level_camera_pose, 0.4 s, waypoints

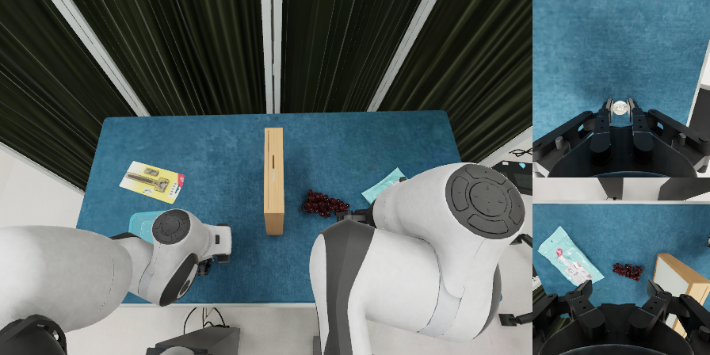R 188 572 152, 0 98 20, -100 0 0, 85. L -190 848 132, 0 100 0, 7 0 -100, 23. Camera 867, -3 92 40, 100 3 0
R547643288500598520400500500085 L452712283500600500507500400023

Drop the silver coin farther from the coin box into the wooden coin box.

L452702283500600500507500400000
